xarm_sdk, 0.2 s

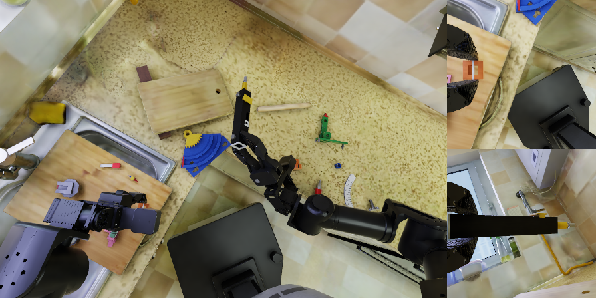R 462 -98 202, 87 36 33, 10 52 -85, 32. L 374 219 102, -12 -24 -96, -87 49 -2, 28. Camera 363 79 799, 13 -20 -97, -36 -92 14
right.set_servo_cartesian([461.9, -97.8, 201.7, -68.9, 24.7, -58.3])
right.set_gripper_position(294)
left.set_servo_cartesian([374.0, 218.8, 101.9, -178.9, -15.7, -119.5])
left.set_gripper_position(260)

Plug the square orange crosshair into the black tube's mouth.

right.set_servo_cartesian([462.8, -97.5, 201.7, -68.9, 24.7, -58.2])
right.set_gripper_position(0)
left.set_servo_cartesian([377.7, 208.7, 112.1, -176.0, -17.2, -118.8])
left.set_gripper_position(0)
